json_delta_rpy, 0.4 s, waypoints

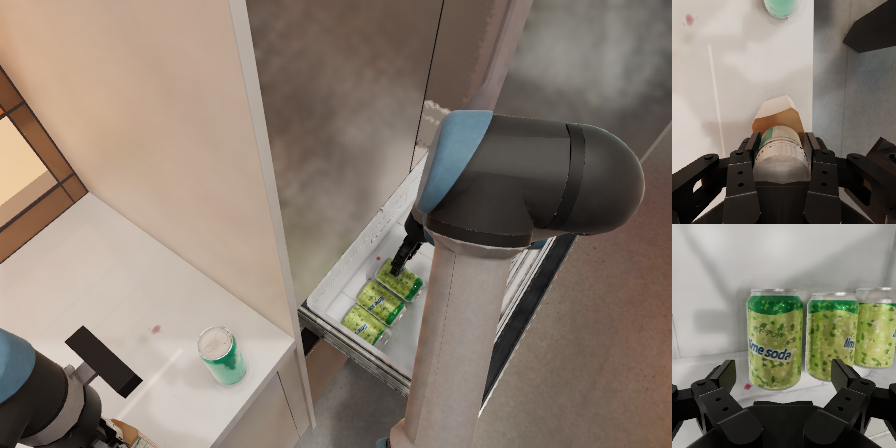R 526 -370 117, -10 31 -95, -52 80 31, 85. L 293 220 465, -1 1 -100, -87 -50 0, 38. Camera 70 -8 1152, 50 -21 -84, -39 -92 0

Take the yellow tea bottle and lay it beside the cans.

{"right": {"position": {"x": 0.1, "y": -0.1, "z": 0.2}, "rotation": {"roll": -0.1, "pitch": -0.1, "yaw": 0.0}}, "left": {"position": {"x": 0.8, "y": -0.5, "z": 4.2}, "rotation": {"roll": -0.1, "pitch": -0.3, "yaw": 0.0}, "grip": 0.17}}
